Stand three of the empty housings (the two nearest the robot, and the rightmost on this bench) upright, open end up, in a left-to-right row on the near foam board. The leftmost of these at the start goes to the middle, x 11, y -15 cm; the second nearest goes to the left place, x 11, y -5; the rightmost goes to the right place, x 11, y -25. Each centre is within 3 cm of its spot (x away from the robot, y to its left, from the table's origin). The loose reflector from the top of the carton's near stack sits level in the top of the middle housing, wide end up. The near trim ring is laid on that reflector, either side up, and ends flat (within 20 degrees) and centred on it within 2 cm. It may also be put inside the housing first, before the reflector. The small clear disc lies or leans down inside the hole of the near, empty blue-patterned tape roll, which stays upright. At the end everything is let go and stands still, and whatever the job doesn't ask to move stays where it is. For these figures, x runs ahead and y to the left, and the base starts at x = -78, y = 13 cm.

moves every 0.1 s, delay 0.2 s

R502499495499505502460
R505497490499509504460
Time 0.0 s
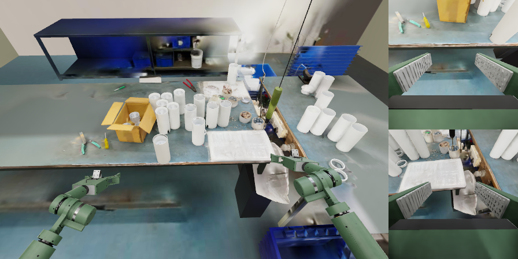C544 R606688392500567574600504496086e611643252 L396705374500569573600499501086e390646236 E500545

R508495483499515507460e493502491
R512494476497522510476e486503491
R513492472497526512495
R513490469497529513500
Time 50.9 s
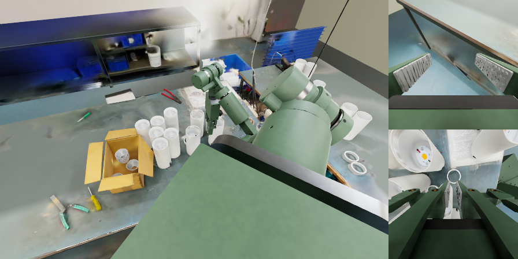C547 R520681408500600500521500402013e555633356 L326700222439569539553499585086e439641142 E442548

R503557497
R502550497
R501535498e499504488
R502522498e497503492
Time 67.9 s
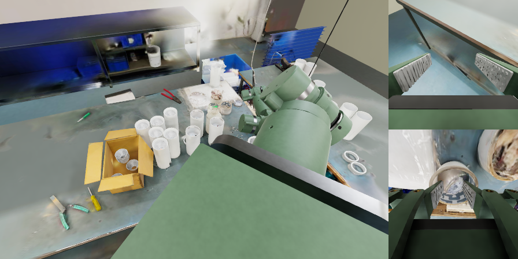C547 R612721453529595514455501589042e570625368 L326700222439569539553499585086e439641142 E442548

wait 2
R497492499
R495484498
R492472496
R488462494
R483455491
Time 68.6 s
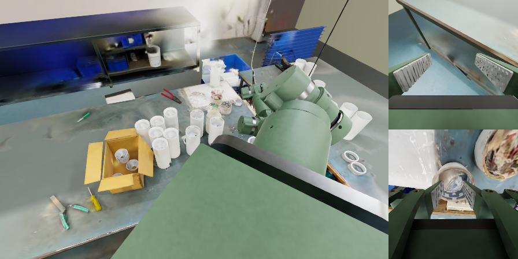C547 R611715452529595514455501589042e568626367 L326700222439569539553499585086e439641142 E442548

R480450488
R479458486498487501500
R478466483495475503500
R477467476493471504500
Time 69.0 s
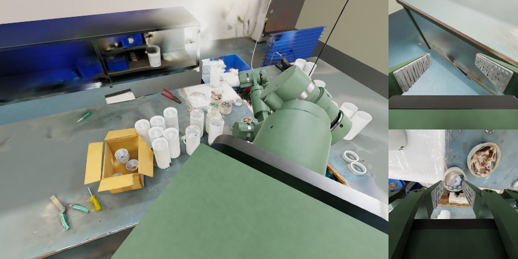C547 R603695447528595514451502587042e564629364 L326700222439569539553499585086e439641142 E442548

R474465473493469504500
R473466472492469504500
R473466473492470504500
R474465473493470504500
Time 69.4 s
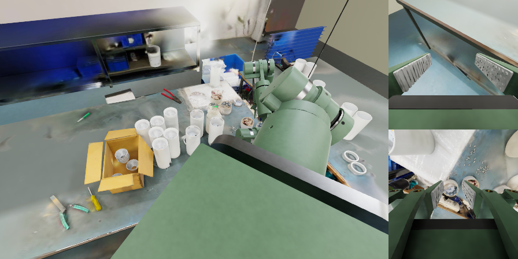C547 R591680435515598513417506555042e567630361 L326700222439569539553499585086e439641142 E442548

R474466473493469504500
R478470477494473504500
R481474480495477503500e495493512
R486482486497484502500e493495509
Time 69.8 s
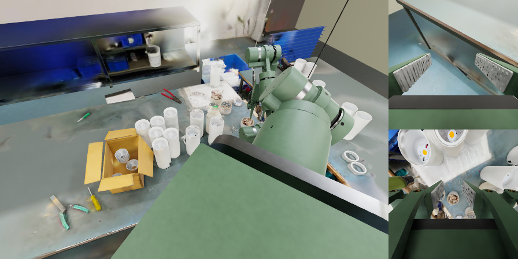C547 R579666422504600504401503510042e570628364 L326700222439569539553499585086e439641142 E442548

R490488493498491502500
R496494496499496501500
hold
hold
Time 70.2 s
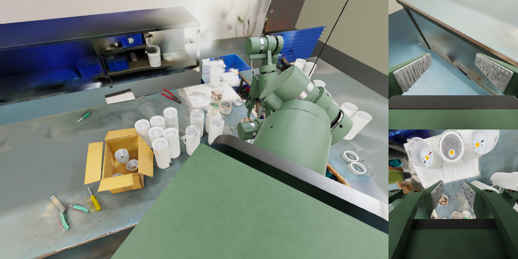C547 R574658417500600500401500489042e568626367 L326700222439569539553499585086e439641142 E442548

hold
hold
hold
hold
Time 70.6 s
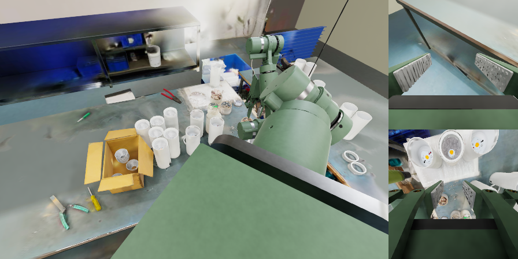C547 R574658417500600500401500489042e568626368 L326700222439569539553499585086e439641142 E442548

hold
hold
hold
hold
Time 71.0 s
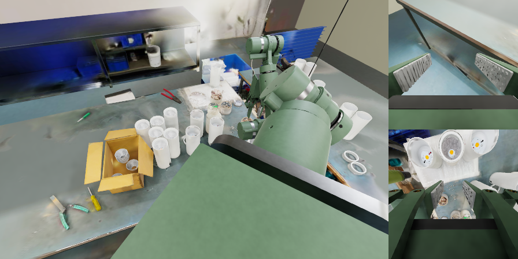C547 R574658417500600500401500489042e568626368 L326700222439569539553499585086e439641142 E442548

hold
hold
hold
hold
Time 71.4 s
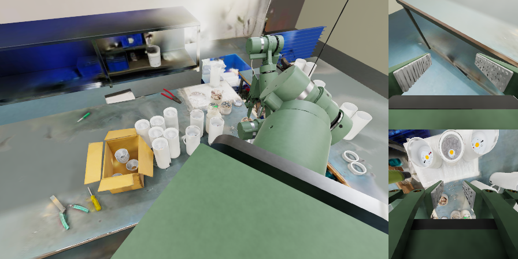C547 R574658417500600500401500489042e568626368 L326700222439569539553499585086e439641142 E442548

done
